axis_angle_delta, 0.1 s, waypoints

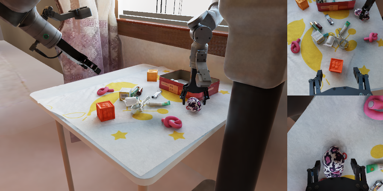R 202 1 41, 0 0 -100, 66 75 0, 71. L 383 327 199, 1 -71 -71, -100 -2 1, 72. Camera -225 623 384, 70 -60 -40, -65 -76 0

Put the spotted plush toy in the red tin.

right position: 0.0 -0.1 -0.6; rotation: -0.97 -0.21 -0.06 0.5; gripper: 7.2
left position: 0.0 0.0 0.0; rotation: 0.26 -0.97 0.00 0.1
